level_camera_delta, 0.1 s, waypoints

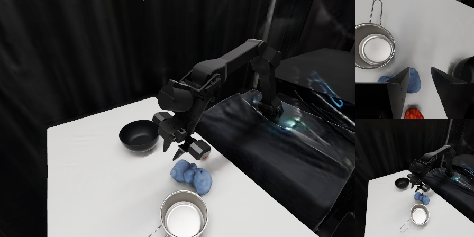R -30 377 362, -42 89 -16, -69 -20 70, 37. Camera 523, -1 57 82, 100 2 0

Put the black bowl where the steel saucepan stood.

R463502580500501501505
